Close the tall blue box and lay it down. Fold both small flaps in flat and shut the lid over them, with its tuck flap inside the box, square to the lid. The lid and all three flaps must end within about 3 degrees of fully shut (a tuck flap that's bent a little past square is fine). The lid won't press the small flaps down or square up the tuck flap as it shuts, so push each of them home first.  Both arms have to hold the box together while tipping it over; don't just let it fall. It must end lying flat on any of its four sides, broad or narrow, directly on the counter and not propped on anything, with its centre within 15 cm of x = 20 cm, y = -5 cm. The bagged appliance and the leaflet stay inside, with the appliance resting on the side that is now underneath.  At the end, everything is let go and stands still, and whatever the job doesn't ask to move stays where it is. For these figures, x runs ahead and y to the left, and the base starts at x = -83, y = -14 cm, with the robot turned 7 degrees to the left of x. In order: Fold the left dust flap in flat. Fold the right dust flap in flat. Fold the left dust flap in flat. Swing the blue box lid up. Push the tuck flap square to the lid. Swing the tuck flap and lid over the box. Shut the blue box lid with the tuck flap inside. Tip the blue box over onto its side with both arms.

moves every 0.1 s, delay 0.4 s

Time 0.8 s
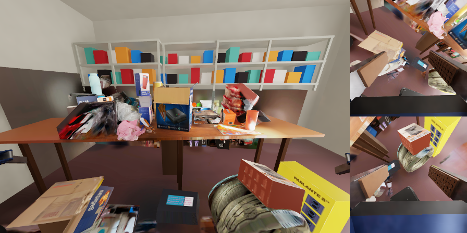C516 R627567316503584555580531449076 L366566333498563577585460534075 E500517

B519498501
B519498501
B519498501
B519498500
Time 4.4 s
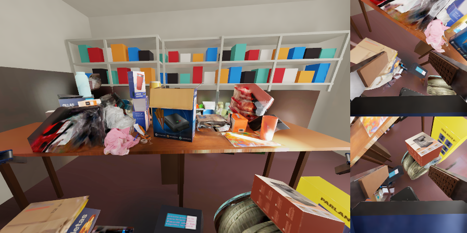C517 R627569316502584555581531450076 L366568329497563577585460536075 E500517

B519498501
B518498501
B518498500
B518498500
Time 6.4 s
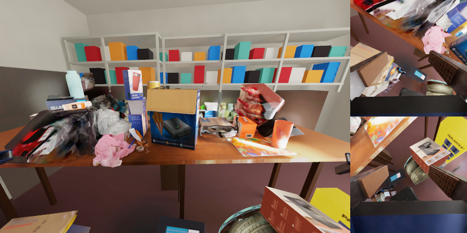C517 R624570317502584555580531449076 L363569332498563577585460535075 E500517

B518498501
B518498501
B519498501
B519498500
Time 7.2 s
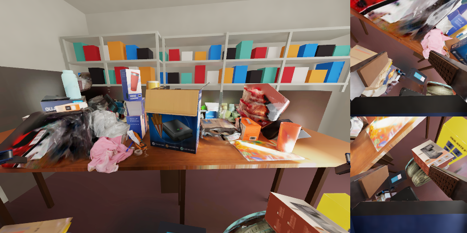C516 R626567315502584555580531449076 L365567330498563577585460535075 E500517

B519498501
B519498500
B519498501
B519498501
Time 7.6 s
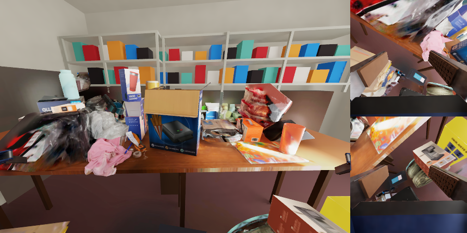C516 R625569316502584555580531449076 L363569331498563577585460535075 E500517

B519498500
B519498501
B519498501
B519498501
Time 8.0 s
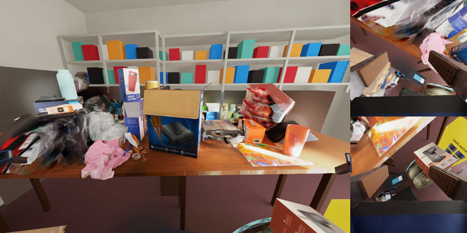C516 R626567316502584555581531450076 L365566330497563577585460535075 E500517

B519498501
B514499500
B509499500
hold
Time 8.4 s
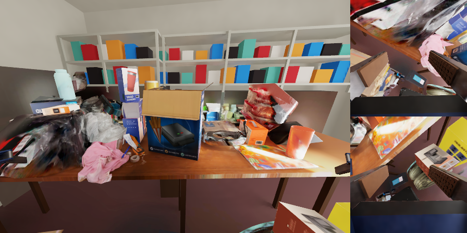C516 R625570317502584555580531449076 L364569333498563577585460535075 E500517

hold
hold
hold
R496500502 L506500500
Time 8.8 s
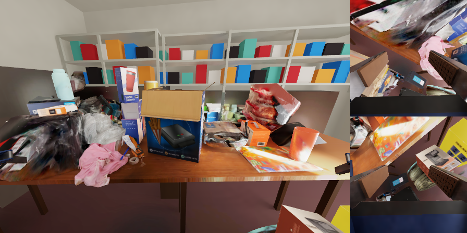C517 R627572313502584555580531449076 L365571328498563577585460535075 E500517

R492500505501498500500 L512500500500501499500
R491500506 L513501500
R491500506501498501500 L513501501499502499500
R491500505 L513501500
R491500505500498500500 L513501500500501499500
R492501505500498500500 L514500500
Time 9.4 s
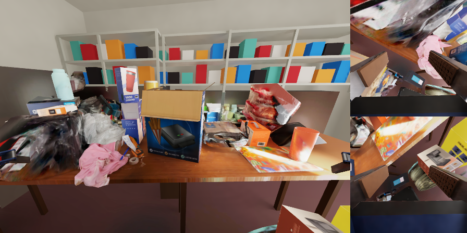C517 R624571314501583555581532451076 L369571328499563578584459534075 E500517

R493501504 L511500500499501499500
R493498505501499500500 L510500500
R492497506501498500500 L512501500500502500500
R492497505501498500500 L514501500
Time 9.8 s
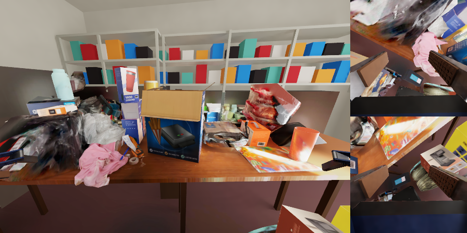C517 R620571316498583556582533453076 L375571329502563577585457532075 E500517

R493496505501498501500 L513501500499501499500
R493496506 L513500500499502499500
R492497506501498500500 L513500500
R492497505 L513500501500501499500
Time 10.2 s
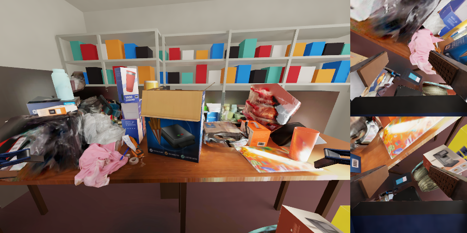C517 R616571319497582557583534456076 L380571329504563577585457531075 E500517

R493497504500499500500 L511501501
R494495505500498500500 L511501500499501499500
R493493506501498501500 L513499501
R493493506501498501500 L513499502500502500500
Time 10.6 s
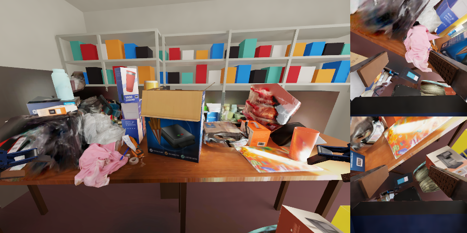C517 R613569321494581558584535459076 L386571329507564577585455529075 E500517

R493493506501498500500 L513500501500502500500
R493493506501498500500 L513499501500501499500
R493492506501498500500 L513499501500502499500
R494494504 L510500501
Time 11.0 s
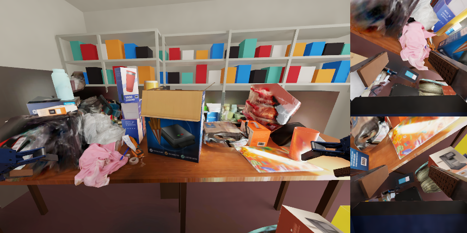C517 R609567323492581559585537462076 L392570330509564576585454528075 E500517

R486486511501496501500 L516491510499502499500
R477477518503493502500 L524481519499504497500
R475475520503493501500 L525475525499505498500
R476475520503493501500 L525471529499505498500
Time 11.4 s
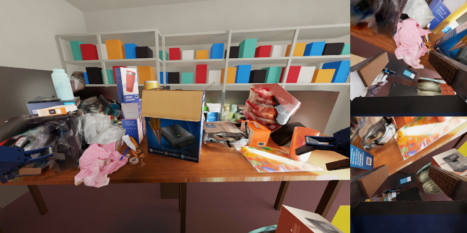C517 R606564326490580560586537465076 L397570331512564576584453525075 E500517

R483483513502496500500 L517480521499503499500
R492491506501498500500 L508490511499501499500
R494493505 L507492508
R494494505500498500500 L506491508500501499500
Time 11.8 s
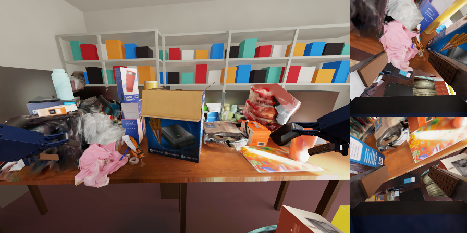C517 R596554333482577561587541475076 L407561340520563575584450520075 E500517

R493494505 L507492508
R493493505501498500500 L506492508499502499500
R494493505 L507492508
R495495505501499501500 L505494507
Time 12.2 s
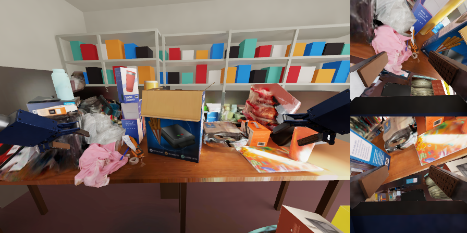C517 R592549336479576562588542479076 L412555345522563574583448519075 E500517

R494495505 L506493507500501500500
R494494505500498500500 L507492508
R494494505501497500500 L506492508500501499500
R494494505 L507492508500502499500
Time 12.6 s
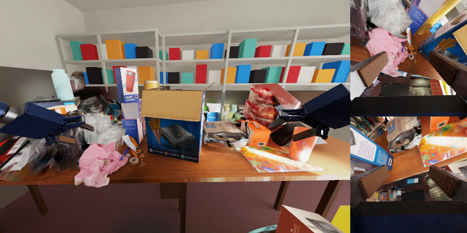C517 R589546338477575562589543482076 L415552349525564573583448517075 E500517

R493493505501499501500 L507492508
R493493505501498501500 L507492508500501499500
R494494505 L507492508500502499500
R495495504500498500500 L505494507
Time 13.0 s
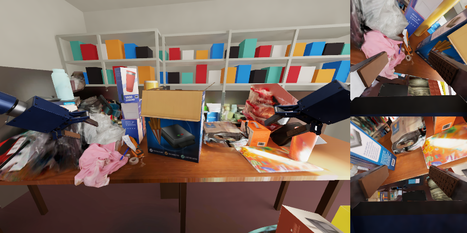C517 R586544341474574562589544485076 L417548352527563573583446516075 E500517

R494495504 L505493507499501499500
R494494505501499500500 L507492508
R493493506501498500500 L507492508500501499500
R493493506501498501500 L507492508
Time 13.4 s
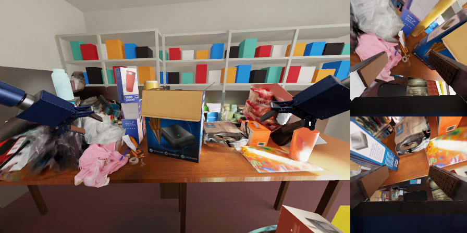C517 R583541343472573563589545487076 L420545356529563572582445514075 E500517

R494494505501498500500 L507492508500501499500
R494494505 L507492508
R493493505501498501500 L506492508499502499500
R494495504 L506493507
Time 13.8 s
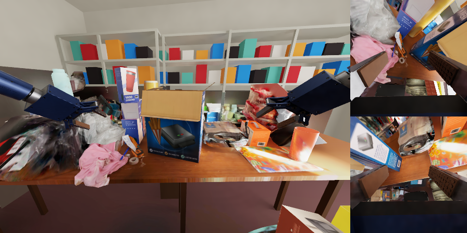C517 R580538345470572563589545490076 L423541359531563571582444514075 E500517

R495495504 L506493507
R494494505500498500500 L507492507500501499500
R493493505501497500500 L507492508
R493493505 L507492509500501499500
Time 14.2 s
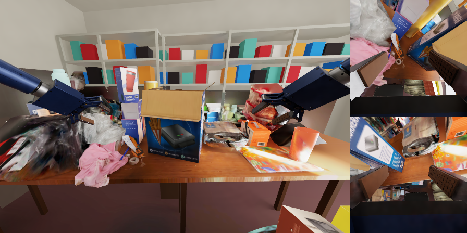C517 R577535347468571563589546493076 L425538363534563570581443512075 E500517

R493494506501499500500 L507492508
R493494506501498501500 L506492508500502500500
R494494505 L507492508
R495495504500498500500 L506494507499501499500
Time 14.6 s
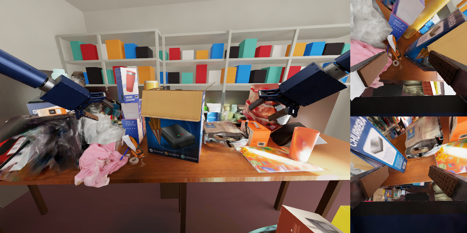C517 R575532349466570562588547496076 L428535366535563570581442512075 E500517

R494494504 L506493507
R494494505501498500500 L506492508500501499500
R493494505 L507492508
R494494505501499501500 L507492508500501499500
